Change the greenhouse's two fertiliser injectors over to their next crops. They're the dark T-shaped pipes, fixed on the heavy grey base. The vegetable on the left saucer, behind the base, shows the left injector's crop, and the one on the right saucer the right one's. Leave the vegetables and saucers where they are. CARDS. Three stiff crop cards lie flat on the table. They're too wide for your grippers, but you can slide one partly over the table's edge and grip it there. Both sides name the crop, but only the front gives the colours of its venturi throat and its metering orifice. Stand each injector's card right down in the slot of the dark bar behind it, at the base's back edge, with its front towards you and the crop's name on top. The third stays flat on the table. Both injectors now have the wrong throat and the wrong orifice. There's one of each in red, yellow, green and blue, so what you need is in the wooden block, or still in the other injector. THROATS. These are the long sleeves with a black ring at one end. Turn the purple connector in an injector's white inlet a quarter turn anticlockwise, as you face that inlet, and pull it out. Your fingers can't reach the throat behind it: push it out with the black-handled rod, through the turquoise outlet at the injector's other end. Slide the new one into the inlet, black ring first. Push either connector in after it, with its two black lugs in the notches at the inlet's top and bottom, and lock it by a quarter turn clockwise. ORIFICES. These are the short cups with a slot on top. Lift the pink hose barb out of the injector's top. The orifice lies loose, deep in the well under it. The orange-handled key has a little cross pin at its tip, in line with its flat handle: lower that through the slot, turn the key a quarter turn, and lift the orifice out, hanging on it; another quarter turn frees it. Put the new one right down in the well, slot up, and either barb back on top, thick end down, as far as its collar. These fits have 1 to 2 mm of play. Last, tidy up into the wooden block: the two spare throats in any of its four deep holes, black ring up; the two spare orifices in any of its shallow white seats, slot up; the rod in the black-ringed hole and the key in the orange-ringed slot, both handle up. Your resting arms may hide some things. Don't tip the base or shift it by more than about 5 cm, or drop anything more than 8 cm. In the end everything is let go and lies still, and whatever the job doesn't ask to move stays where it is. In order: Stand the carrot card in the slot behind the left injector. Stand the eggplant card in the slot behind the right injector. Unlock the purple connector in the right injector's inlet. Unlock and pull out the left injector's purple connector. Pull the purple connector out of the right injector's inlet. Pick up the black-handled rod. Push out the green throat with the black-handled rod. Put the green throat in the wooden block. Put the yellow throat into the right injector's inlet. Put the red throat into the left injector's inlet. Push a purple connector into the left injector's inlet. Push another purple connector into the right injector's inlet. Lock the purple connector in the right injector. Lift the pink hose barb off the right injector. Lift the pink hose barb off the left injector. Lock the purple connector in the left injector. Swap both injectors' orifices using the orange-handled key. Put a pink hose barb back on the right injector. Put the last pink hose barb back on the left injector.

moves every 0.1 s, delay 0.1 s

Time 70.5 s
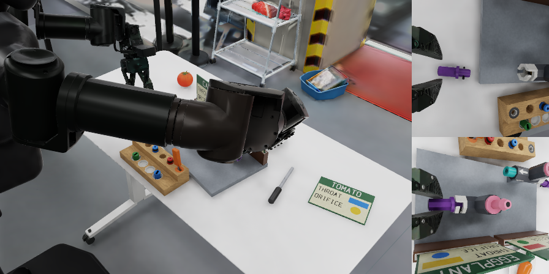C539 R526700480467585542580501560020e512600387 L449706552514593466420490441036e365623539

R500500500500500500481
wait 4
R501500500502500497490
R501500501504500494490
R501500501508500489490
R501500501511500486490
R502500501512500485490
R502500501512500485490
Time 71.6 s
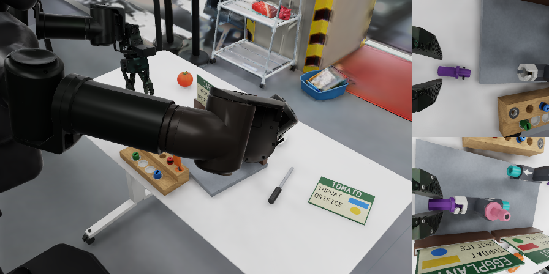C539 R527700481481583553578480559020e511599379 L449706552514593466420490440036e365623539

R501500501511500484490
R502500501511501484490
R502500501512501485490
R502500501512500485490
R502500501511500484490
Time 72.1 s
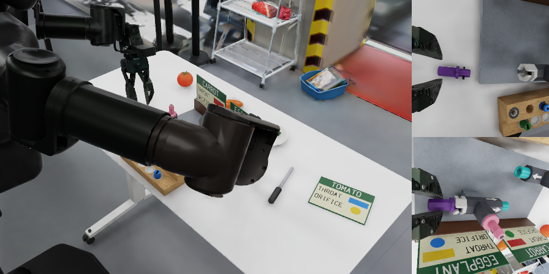C539 R527700481503571570568447551020e509600369 L449706552514593466420490441036e365623539

R502500501511501484490
R502500501511501485490
R501500501511500485490
R501500501510500486490
R501500501509500488490
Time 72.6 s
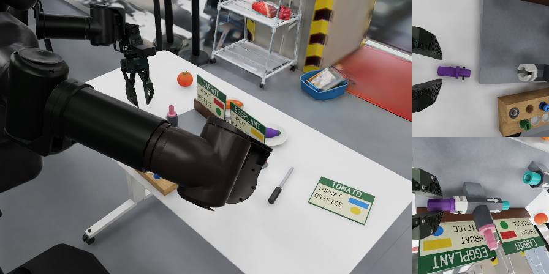C539 R528699482521551583549421536020e507604367 L449706552514593466420490441036e365623539

R502500499505500492490
R503500497502500496490
R505500495
R507500493
R509500491
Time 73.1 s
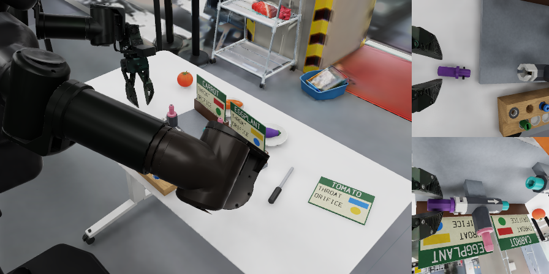C539 R528699481525543587541414530021e507606367 L449706552514593466420490441036e365623539

R508501492
R506501495
R503500498
R503500498
R503500498
R502500499
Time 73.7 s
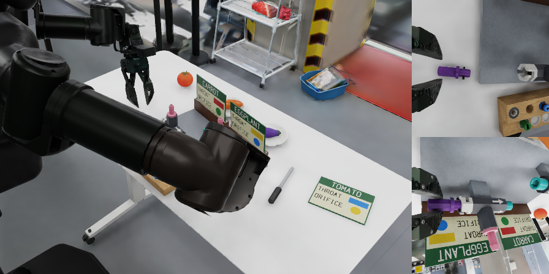C539 R529699479525542587541414530021e506606366 L449706552514593466420490441036e365623539

R502500499
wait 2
R506500495
R510500489
R511501486498500502490
R507501486496500505490
R503502488493500511490
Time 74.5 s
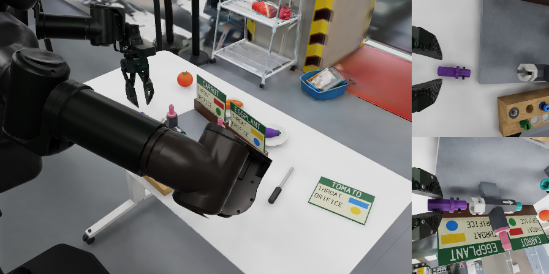C539 R534700474525545585543416532021e506604364 L449706552514593466420490440036e365623539

R500504488490500514490
R501501490490500514490
R501500491491500515490
R502500491491500515490
R502501491490500515490
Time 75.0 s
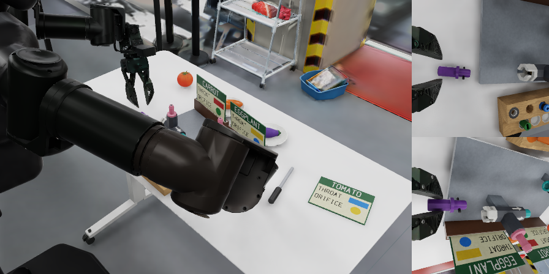C539 R534704466511567574563438547021e506600361 L449706552514593466420490440036e365623539

R501501492490499514490
R500501493490499514490
R500502493490500515490
R500502493490500515490
R500502493490499514490
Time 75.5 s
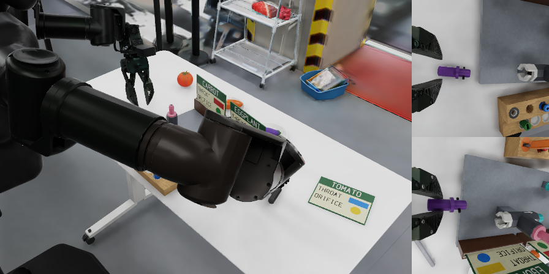C539 R535707459490581557577469556021e507599365 L449706552514593466420490440036e365623539

R500502494490499514490
R500503494490499514490
R500505494490499514490
R499508498494499509490
R497510502498499504490
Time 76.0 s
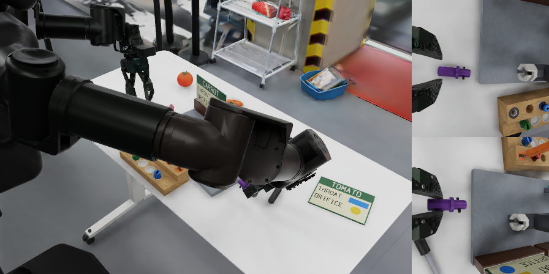C539 R537709452469586541581501559021e510601375 L449706552514593466420490440036e365623539

R495510502
R496509502500499502490
R495506502
R495506503
R496506504
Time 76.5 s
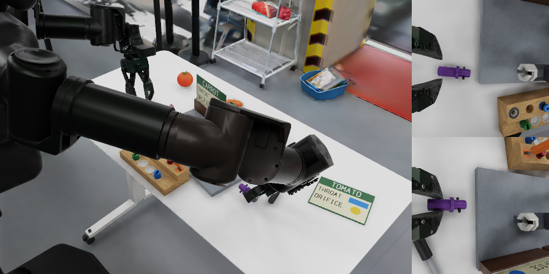C539 R537713452467586539581505559021e510604379 L449706552514593466420490440036e365623539

R496507504
R496504503
R496501503
R497500504
R497500504
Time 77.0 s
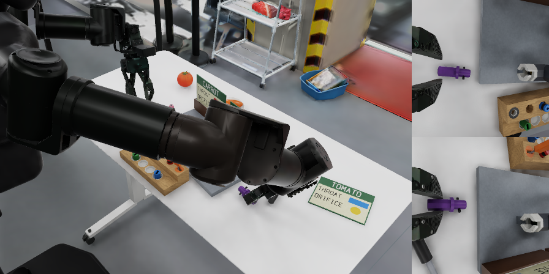C539 R536715452466586539581505559021e510605380 L449706552514593466420490440036e365623539

R496500504
R497500502
R498500502
hold
hold
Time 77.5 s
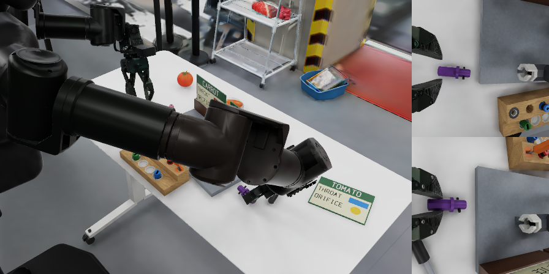C539 R536715452466585539580505560021e510605380 L449706552514593466420490440036e365623539

hold
hold
R500500500500500500517
R500500500500500500517
R500500500500500500514
R500500500500500500506
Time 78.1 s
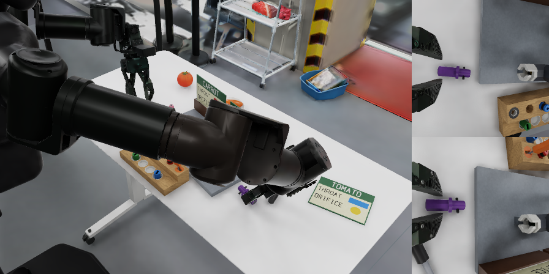C539 R536715453466585539580505560033e510605380 L449706552514593466420490440036e365623539

hold
hold
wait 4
R504490495
R507481491
R513478489500507499500
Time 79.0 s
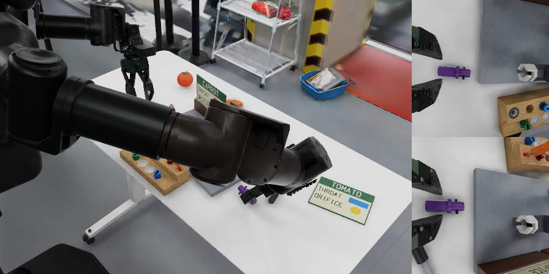C539 R536713452465585539580505560036e510604379 L449706552514593466420490440036e365623539

R514480490500513499500
R512485494500516499500
R510490497500518499500
R507493499501518500500
R507494498501519500500
